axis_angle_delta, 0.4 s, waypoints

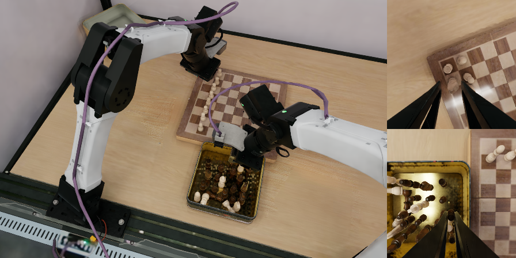R 224 -11 52, 0 39 -92, 100 -1 -1, 10. L 480 130 58, 38 -14 -92, -35 -94 0, 32. Camera -119 6 725, 51 14 -85, 27 -96 0

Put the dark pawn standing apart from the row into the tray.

right position: 0.1 0.0 -0.4; rotation: -0.50 0.71 -0.50 0.5; gripper: 0.0
left position: 0.0 0.0 0.0; gripper: 3.3
